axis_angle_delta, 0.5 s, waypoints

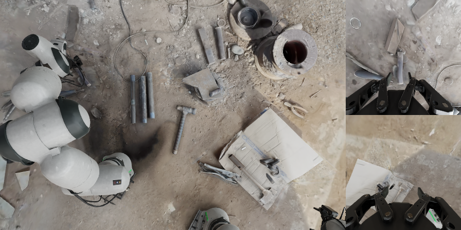R 277 -595 248, 0 0 -100, -97 -25 0, 89. L 337 755 96, 0 -1 -100, 91 -41 1, 56. Camera 303 144 1172, 8 3 -100, 49 -87 1

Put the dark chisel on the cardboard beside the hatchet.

right position: 0.0 0.0 0.0
left position: -0.5 -0.4 -7.1; rotation: 0.76 -0.15 0.64 0.7; gripper: 1.6
